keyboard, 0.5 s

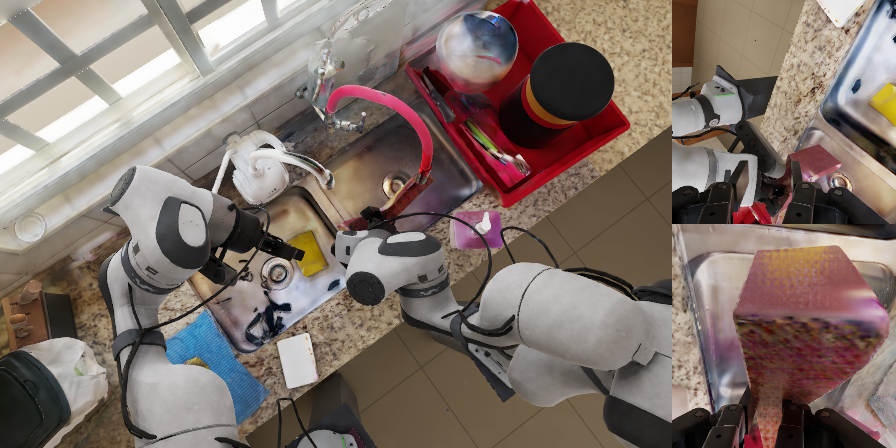R 124 1063 181, 21 84 50, -66 -26 71, 25. L -89 881 84, 62 76 -20, -67 64 37, 40. Camera 1214, 0 99 16, 100 0 0

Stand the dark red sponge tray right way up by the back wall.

R> a43 r21 s34 i6 q3 j6 x25
